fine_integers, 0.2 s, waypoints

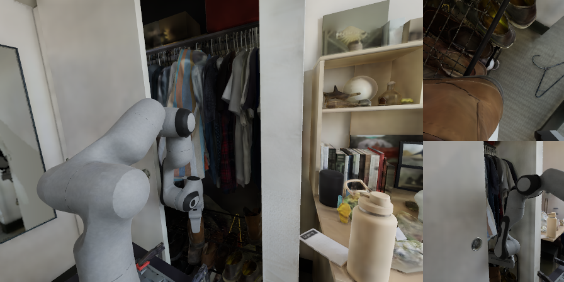R 499 136 -114, 6 7 -100, -81 -58 -9, 57. Camera -158 -408 490, 83 53 -17, 52 -85 -6
49872,13647,-11415,-27184,13903,-289,5730

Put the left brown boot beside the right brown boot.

50291,13880,-11584,-27280,13398,-391,5701
